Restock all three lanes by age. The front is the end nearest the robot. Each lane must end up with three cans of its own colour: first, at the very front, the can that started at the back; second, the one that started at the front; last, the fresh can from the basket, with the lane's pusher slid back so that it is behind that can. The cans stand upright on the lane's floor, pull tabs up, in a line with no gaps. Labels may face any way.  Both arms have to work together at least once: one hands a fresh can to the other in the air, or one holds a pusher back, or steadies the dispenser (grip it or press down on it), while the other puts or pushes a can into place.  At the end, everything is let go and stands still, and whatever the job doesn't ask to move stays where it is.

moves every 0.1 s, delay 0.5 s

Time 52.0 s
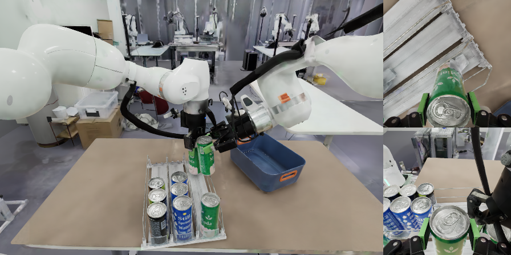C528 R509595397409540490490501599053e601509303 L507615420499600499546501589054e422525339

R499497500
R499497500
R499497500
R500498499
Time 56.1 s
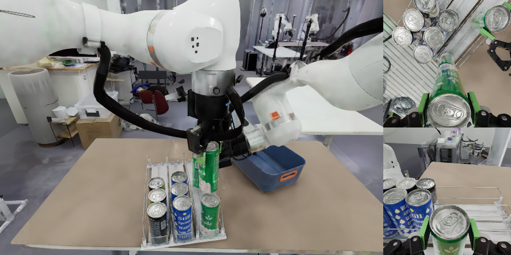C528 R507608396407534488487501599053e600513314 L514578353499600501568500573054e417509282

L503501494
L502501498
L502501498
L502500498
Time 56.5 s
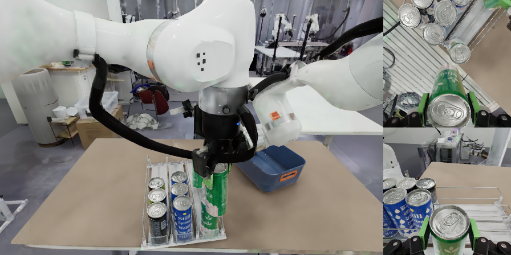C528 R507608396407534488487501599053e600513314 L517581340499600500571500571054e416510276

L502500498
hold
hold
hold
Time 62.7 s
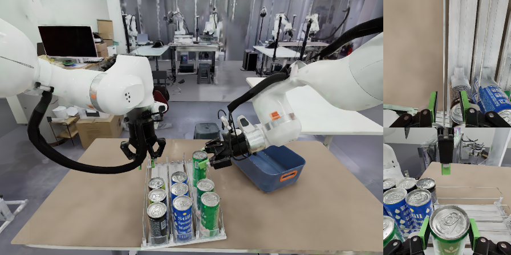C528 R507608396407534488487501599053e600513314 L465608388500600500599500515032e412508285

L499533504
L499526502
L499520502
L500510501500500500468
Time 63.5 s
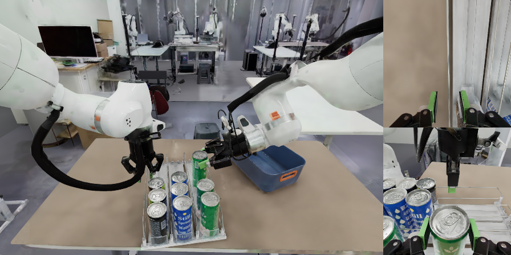C528 R507608396407534488487501599053e600513314 L462627391500600500599500513032e413508296

hold
hold
hold
R501503498 L499502499
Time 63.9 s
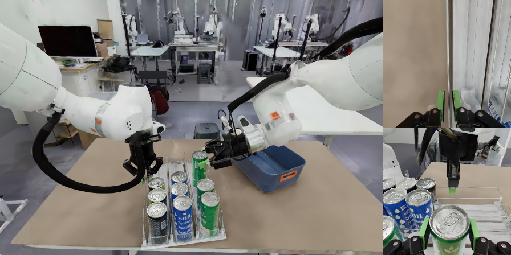C528 R507608396407534488487501599053e600513314 L462628392500600500599500513007e413508297

R501505496 L499502499
R501509494 L499502499
R500509494 L499503499
R500510494 L499503499
R500510495 L499503499
R500508496 L499503499
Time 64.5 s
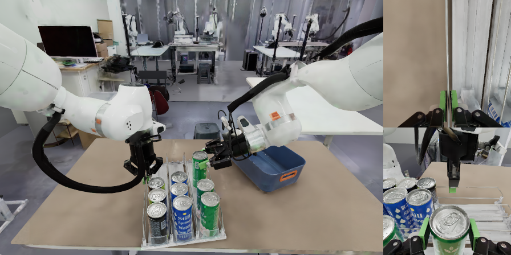C528 R507609395407535487487501599053e600513314 L462628392500600500599500513004e413508297

R499506497 L499503499
R500502494500500500528 L499503499
R500499491500500500528 L499503499
R501485488500501500528 L499503499
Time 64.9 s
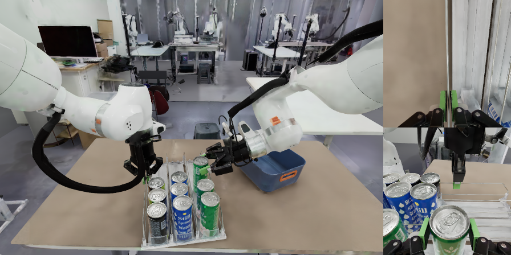C528 R507612393407534487487501599053e600513314 L462628392500600500599500513004e413508297

R501471486500501500527 L499503499
R503463486500500500519 L499503499
R504464488500500500511 L499503499
R511478495 L499503499
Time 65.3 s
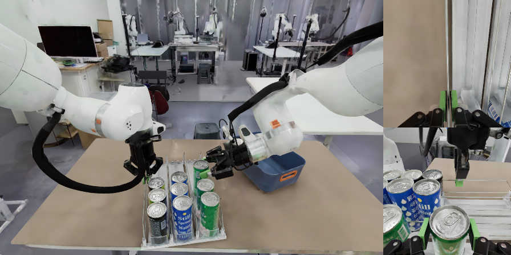C528 R508614390407534487486501599054e600512312 L462628392500600500599500513004e413508297

R517491498 L499503499
R523496500 L499503499
R525492501 L499503499
R527488500 L499503499
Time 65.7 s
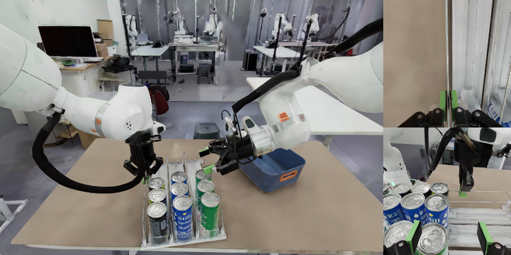C528 R508602387407534488487499599079e601509303 L462628392500600500599500513004e413508297

R527488499 L499503499
R526490499 L499503499500500500531
R524491499 L499503499500500500531
R519494499 L500492500500500500529
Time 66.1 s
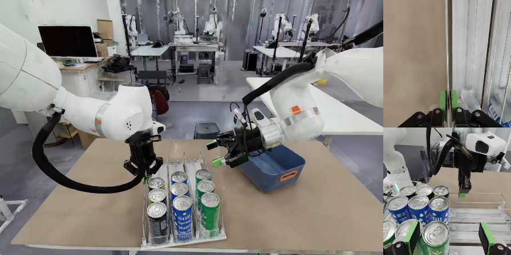C528 R517595387406533489488499599081e604508297 L462628392500600500599500513004e413508297

R514496499 L503476504500500500520
R506499498 L501463500499500500511
R502500497 L500460498
R499502497 L501459498
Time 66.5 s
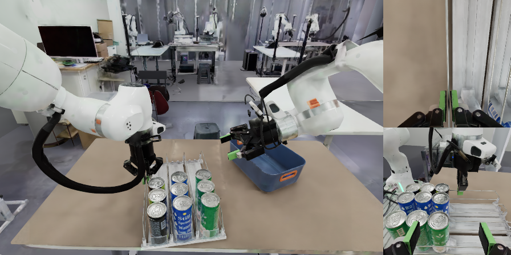C528 R528590389406534489488499599081e606508294 L462629391500600500599500513014e413508296

R500502497 L502461498
R499502497 L502468499
R499502497 L501475499
R499501498 L501487499
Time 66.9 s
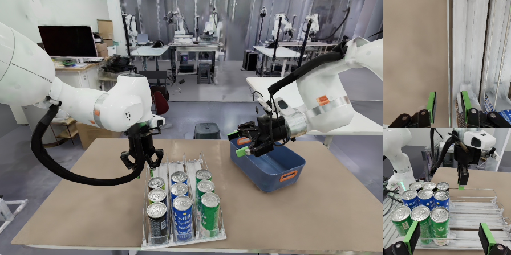C528 R531589389406534489488499599081e606507293 L462617392500600501599500514035e413508292

L502495499
L502499499
L502499499
L502499500
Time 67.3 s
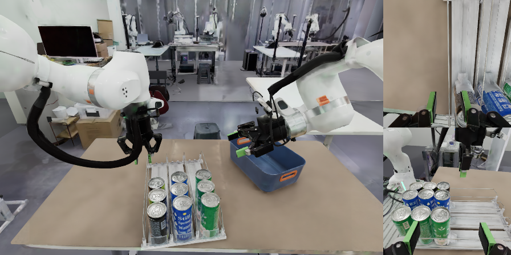C528 R531589389407534488487500599081e606507293 L462605392499600501599501514035e412508287

L502499500
L502499500
hold
hold
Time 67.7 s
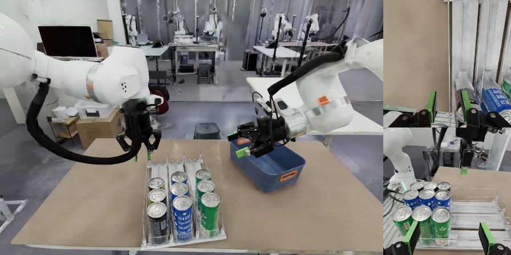C528 R531589388407534488487500599081e606507292 L462603392499600500599501514035e412508287

hold
hold
hold
hold
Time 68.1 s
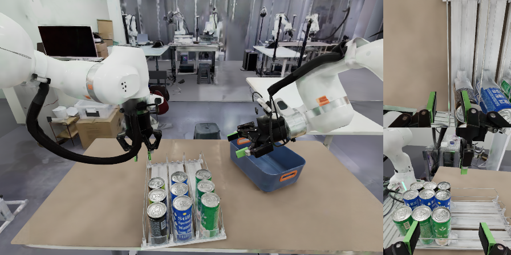C528 R531589388407534488487500599081e606507292 L462603392500600500599500513035e412508287

hold
hold
hold
hold
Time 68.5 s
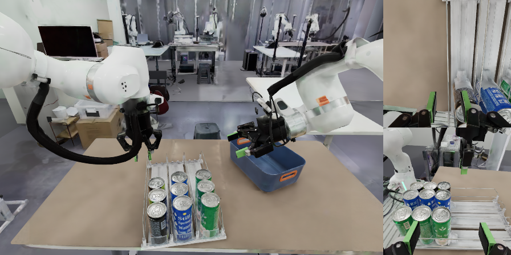C528 R531589388407534488487500599081e606507292 L462603392500600500599500514035e412508287

hold
hold
hold
hold
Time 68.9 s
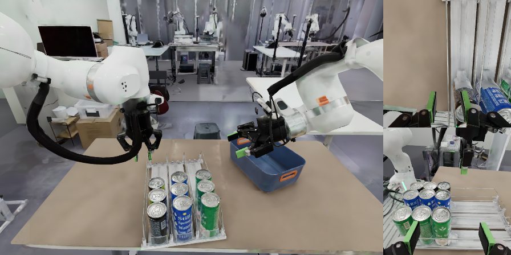C528 R531589388407534488487500599081e606507292 L462603392500600500599500513035e412508287

done
